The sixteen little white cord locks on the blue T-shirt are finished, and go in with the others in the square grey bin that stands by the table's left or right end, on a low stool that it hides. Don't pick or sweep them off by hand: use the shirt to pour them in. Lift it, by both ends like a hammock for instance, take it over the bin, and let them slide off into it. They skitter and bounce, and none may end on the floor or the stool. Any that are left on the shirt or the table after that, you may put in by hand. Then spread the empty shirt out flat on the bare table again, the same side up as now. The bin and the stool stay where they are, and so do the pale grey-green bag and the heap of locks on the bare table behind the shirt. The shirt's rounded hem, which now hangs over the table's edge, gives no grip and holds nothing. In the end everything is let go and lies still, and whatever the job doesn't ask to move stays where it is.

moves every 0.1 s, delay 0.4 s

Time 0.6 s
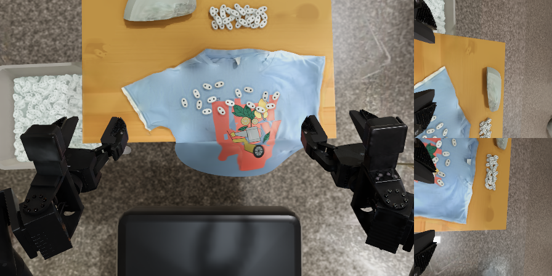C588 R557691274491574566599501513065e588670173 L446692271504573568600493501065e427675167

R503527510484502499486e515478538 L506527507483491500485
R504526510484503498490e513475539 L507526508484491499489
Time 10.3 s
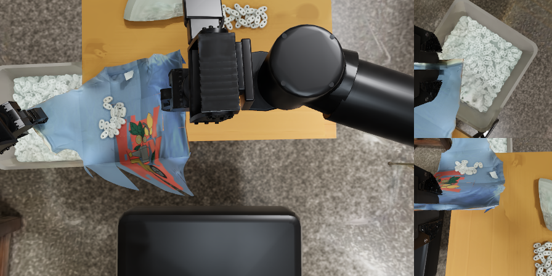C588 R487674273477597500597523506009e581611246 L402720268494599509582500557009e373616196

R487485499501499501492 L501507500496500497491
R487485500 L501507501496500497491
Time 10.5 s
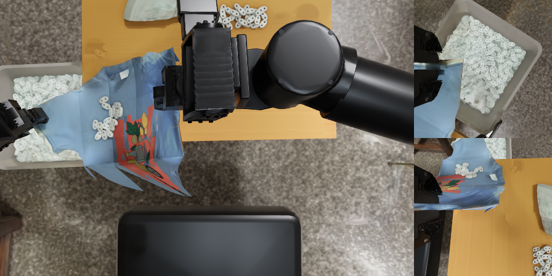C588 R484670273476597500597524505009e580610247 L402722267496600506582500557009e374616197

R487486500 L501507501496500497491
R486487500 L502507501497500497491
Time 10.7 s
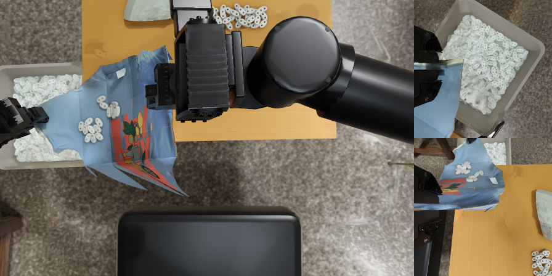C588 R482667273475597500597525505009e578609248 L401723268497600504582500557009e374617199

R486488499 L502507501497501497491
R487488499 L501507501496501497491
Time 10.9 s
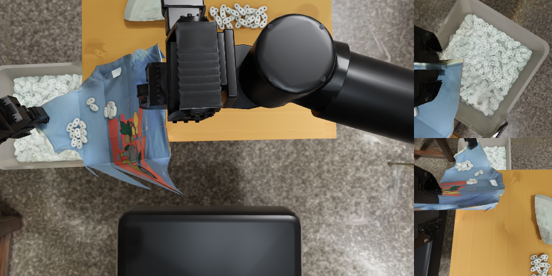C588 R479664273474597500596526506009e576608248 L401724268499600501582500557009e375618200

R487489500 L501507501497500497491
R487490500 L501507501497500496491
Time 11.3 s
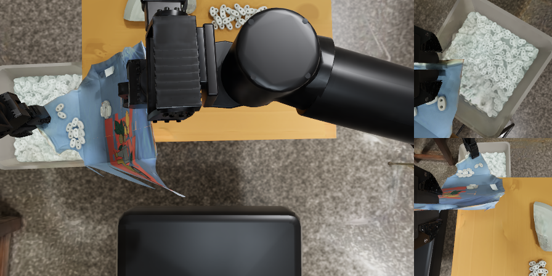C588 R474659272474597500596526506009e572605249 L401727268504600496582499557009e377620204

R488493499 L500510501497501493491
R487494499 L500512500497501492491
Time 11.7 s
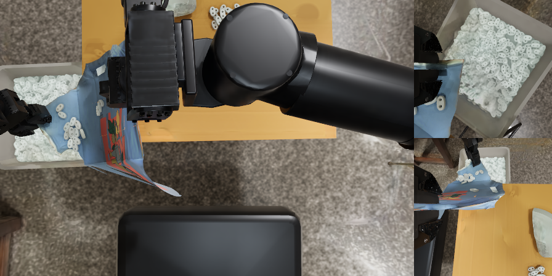C588 R469655272474597501596526506009e567604250 L401729268510599492582496556009e380622208

R491498500 L500509500497501494491
R493498500 L501507501498501495491
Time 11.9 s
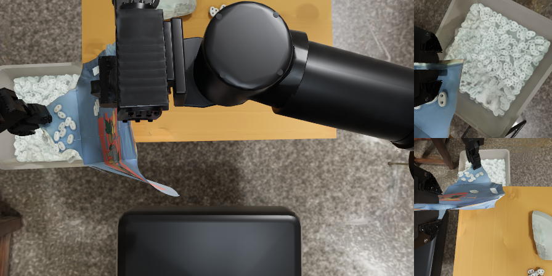C588 R467654272474597501596526506009e565603251 L401731268515598490583493556009e382624211

R493498499 L500507501499501494491
R493499498 L499507500498501495491
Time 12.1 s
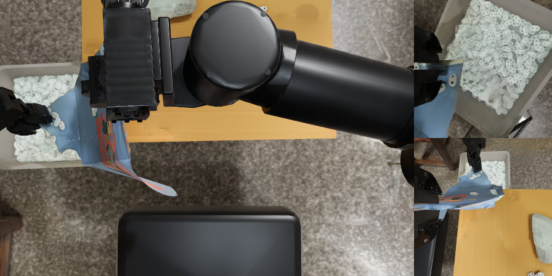C588 R464653272474597501596526506009e562602251 L401734268522597488583488555009e385627215

R494499499 L499504500499500497491
R495499500 L499502500500500498491
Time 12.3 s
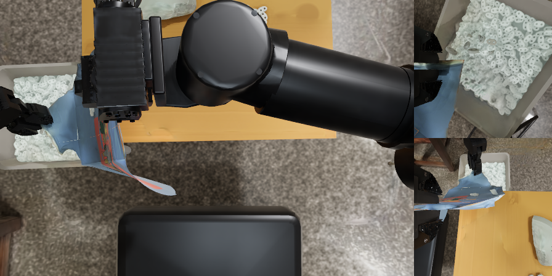C588 R463653272474597501596526506009e561602251 L401735268526596486582485555009e391629220

R496499500 L498503498505497498491
R497499499 L499503497508495499491
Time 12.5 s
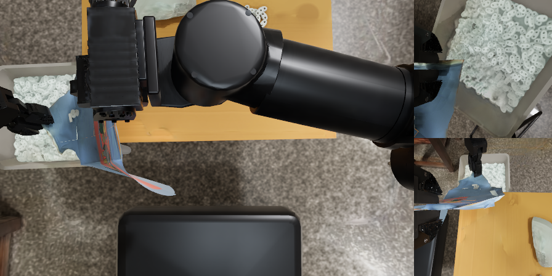C588 R461653272474597501596526506009e559602251 L401737268531594486582481554009e397631225

R498499499 L500499495510492497491e441488442
R498499499 L502498494509494497491
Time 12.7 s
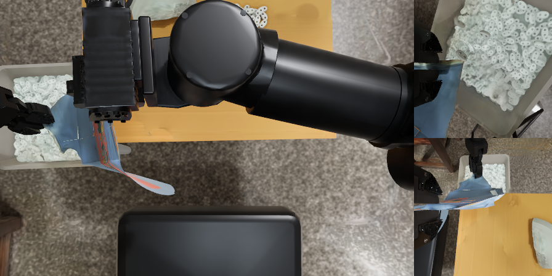C588 R460652272474597501596526506009e559602251 L401738269533593487581479554009e402632229

R499499499 L503500495503499499491
R499499498 L503501497497502499491
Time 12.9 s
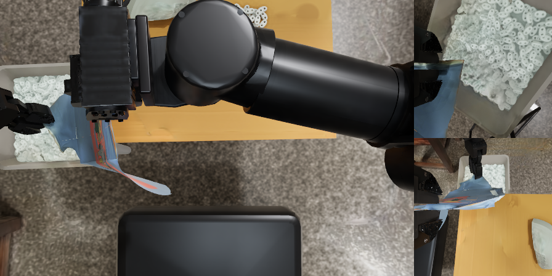C588 R460652272474597501596526506009e558602251 L401739269533594491580477555009e396631224

L503500501494504499491
L502500502494505500491
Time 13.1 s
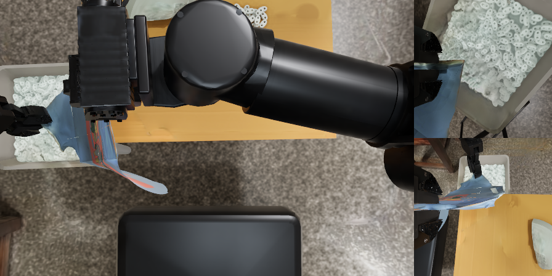C588 R460652272474597501596526506009e558602251 L400738269535594500577472558009e385629213

L502500503496503500491
L502501502
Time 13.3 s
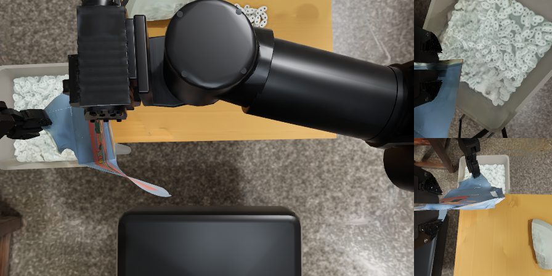C588 R460652272474597501596526506009e558601251 L400738268535594501576471558009e384628211

L500501500
Le497500497
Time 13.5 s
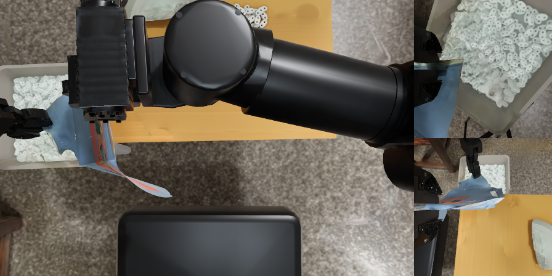C588 R459652272474597501596526506009e558601251 L400738267536593495578473557009e388630216

L502500499e497500497
L503500500e497500497
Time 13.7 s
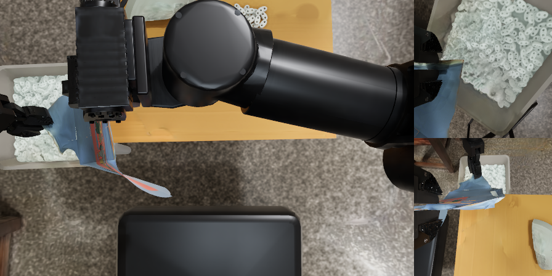C588 R459652272474597501596526506009e557601251 L401738268536593493579474556009e392631220

L502501499
Le497500497
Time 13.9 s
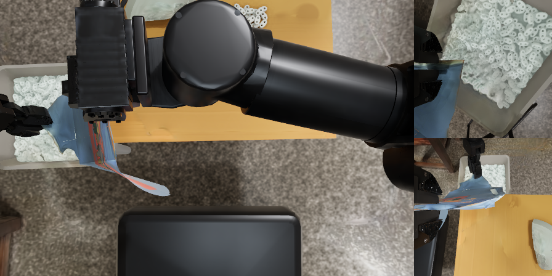C588 R459652272474597501596526506009e557601251 L400738268536593493579474556009e392631221

hold
hold
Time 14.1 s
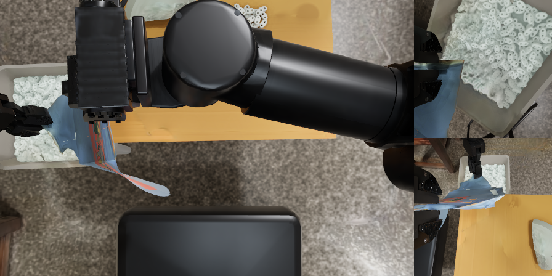C588 R459652272474597501596526506009e557601251 L400738268536593493579474556009e392631221

hold
hold
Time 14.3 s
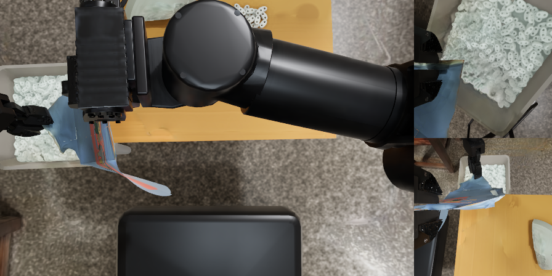C588 R459652272474597501596526506009e557601251 L401738268536593493579474556009e392631221

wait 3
R503501501 L500498500500500502491
R507501501 L501496501500500504491
R518504503 L505490501500499507491
R526506503500500499492 L507486501500500510491
R532509504 L512481501500500510491
R534511503500500498492 L513481502501500511491
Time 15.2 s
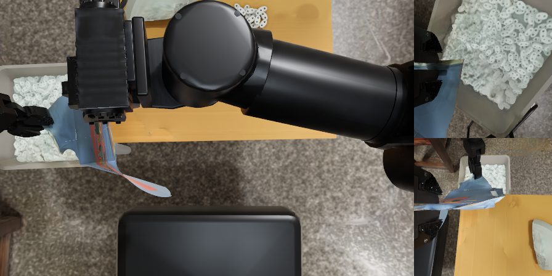C588 R460652271474597501596526507009e558602251 L401738268533594492580476556009e390630219

R531511503 L512482503501500510491
R530513502500501498492 L512483503502500508491
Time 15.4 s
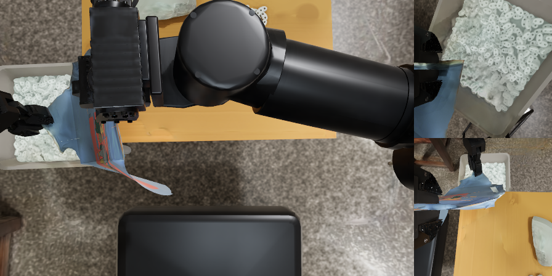C588 R464652272474597501596526507009e562602251 L401736268526596492581483556009e386628214

R533515503 L512483503504500507491
R534517503499500498492 L512483503504500507491
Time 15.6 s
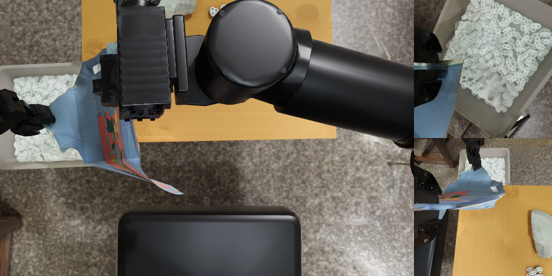C588 R470654273475597501597525507009e567603250 L403733268518598491582490556009e382625210

R532518503 L512485503504500505491
R532520503500501498492 L513486503505500504491
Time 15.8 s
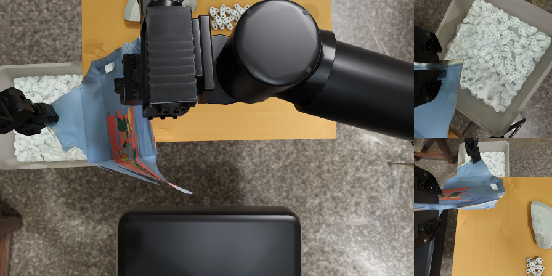C588 R476656273476597501597523506009e572604249 L405730269511599492583496556009e380624208

R532520502 L511487503506500504491
R530521502500500498492 L513488503506501503491
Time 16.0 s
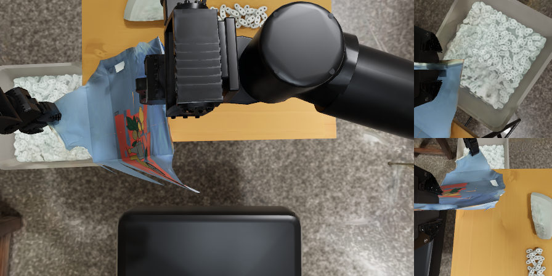C588 R483659274478597501597522506009e577605248 L408726269505600494583499556009e379622206

R530523502500500497492 L513489502505501503491
R529523502499501497492 L513490502504501503491
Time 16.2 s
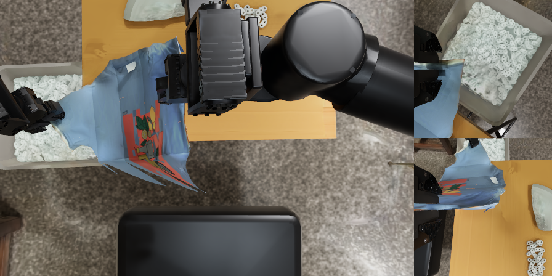C588 R490663275479598501598521506009e582606247 L411723270502600497583500556009e378621205

R529524502499501497492 L515491502504501503491
R529525503500501497492 L516491503505501503491
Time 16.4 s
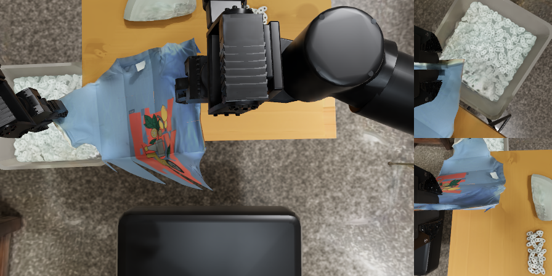C588 R496666276480598501598520505009e586608245 L413721271499600502583500556009e377620203

R529525503499501497492e514499492 L517491503505502502491
R528525502499501497492e512498493 L518491503504502502491
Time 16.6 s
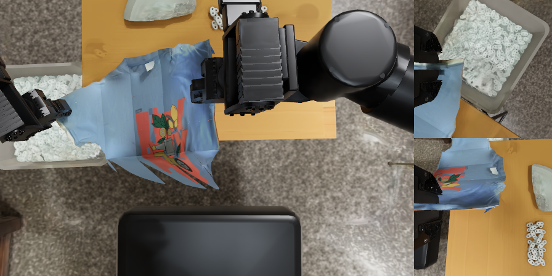C588 R502671276482598501598518505009e590609243 L416719271496600505583500556009e376620203

R530525504500501497492 L519492504503502502491
R529525503500501497492 L520492505503502502491
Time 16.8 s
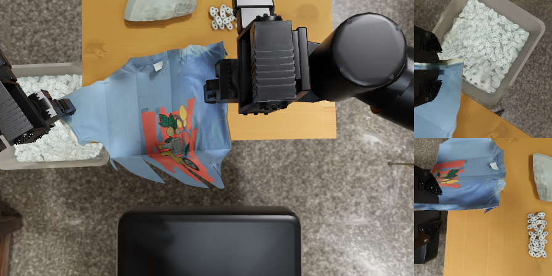C588 R507675277484599502599516505009e593610241 L419717272494599509583500555009e376620203

R530525503499501497492 L521493505503502502491
R530523503499501497492 L523493506503502501491e507510508
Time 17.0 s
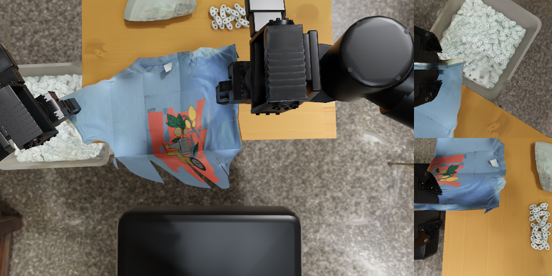C588 R512680277486599501599514504009e595610240 L422715273492599512584500554009e377620203

R529521503499502497492 L521494505
R530519503499502497492 L523496505501501500491
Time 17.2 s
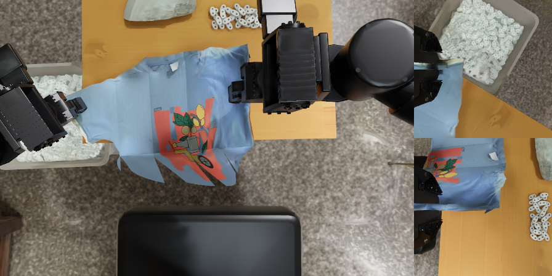C588 R518685278488599502599512504009e597611239 L425713273490599514585501553009e377621204

R534518503500501496492 L526496507
R535517503500501496492 L529496507501502500491
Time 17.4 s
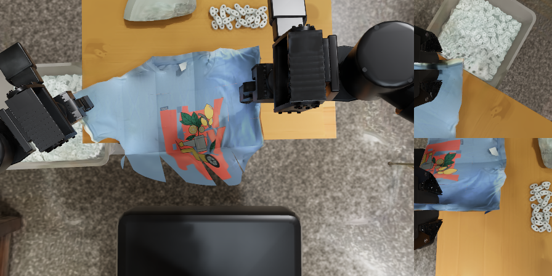C588 R524690279490599502599510504009e599612237 L429712274489598516585501552009e379622206

R533517503499502497492 L528496508
R535518504499502497492 L528497508501501500491
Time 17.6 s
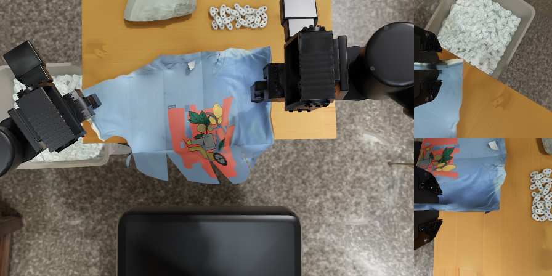C588 R529693280492600501600508503009e601613236 L434711275489598517585501552009e380624208

R536518504499502497492 L528497508
R532521503 L524498507
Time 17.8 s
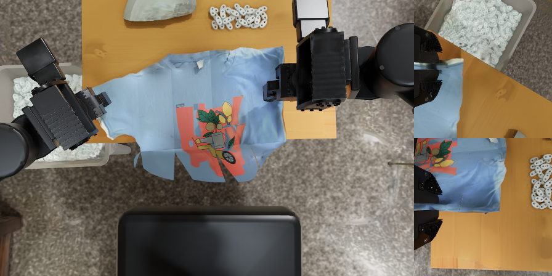C588 R536697281495600502600505503009e603613234 L439710277489598517586501551009e383626211

R530524503499501498492 L521499508501501500491e514497518
R522519501 L514500505e509493515
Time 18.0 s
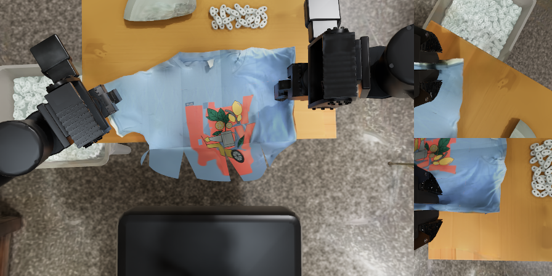C588 R542700282497600502600503502009e604614233 L445709278489598518586501550009e386628214

R518522501 L507512505497499499491
R518529502 L505525505494498497491
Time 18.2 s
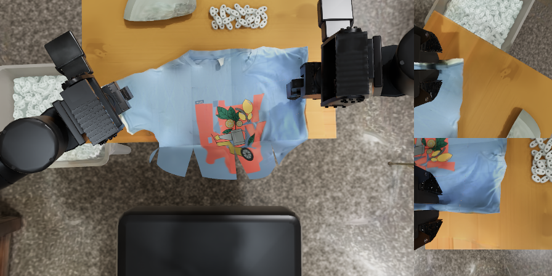C588 R549703283498600502600502501009e606614232 L450709279489598519587500550009e389629218

R514523499 L502520503496498498491
R510521498 L500522501495498498491
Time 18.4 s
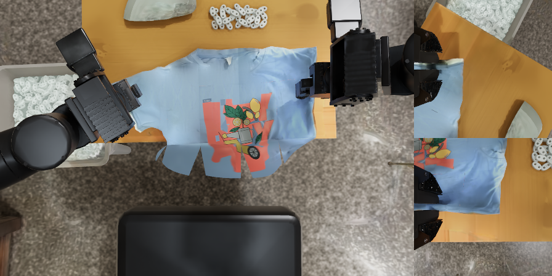C588 R554708284499600501600501501009e606615231 L454709280489598519587500549009e391629221

R510526499 L501529502493498496491
R510529497 L499530501493498496491
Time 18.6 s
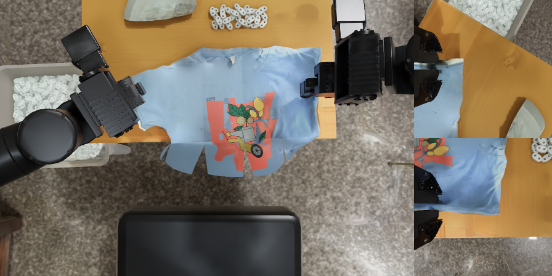C588 R557712285499600502600501501009e606616231 L456712282491598516586500550009e393629222

R507526496 L498526500493499496491
R502520497 L498519501495499497491e507500506
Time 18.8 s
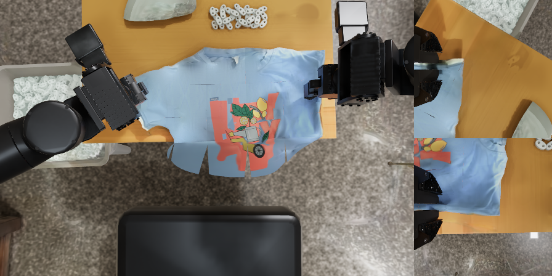C588 R559716285500600501600500500009e605618231 L456716282492599513586500551009e395631223

R501516497 L497514501496499498491
R500511497 L498508502
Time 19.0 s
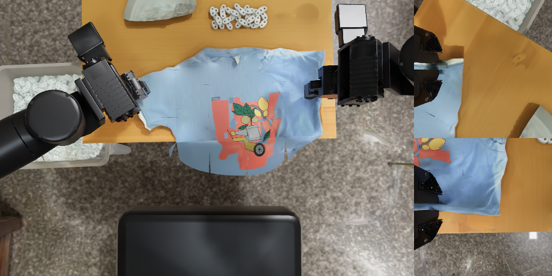C588 R561722286500600502600500500009e604620231 L457722282495600508585500552009e397632224

R500508497e497508499 L498504503499500499491
R501504497499500500523e498507499 L500501502499500499521
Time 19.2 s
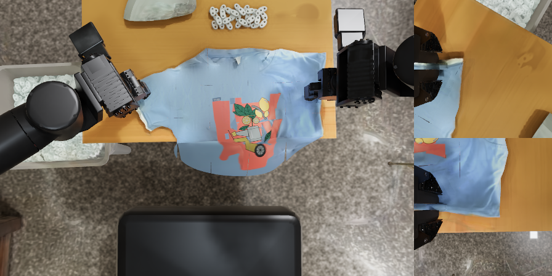C588 R562726286500600501600500500009e603622232 L456727282498600504585500553009e398633225

R501501497498500500522 L500499502500500499521
R501500499499500500533 L501498502500500500533
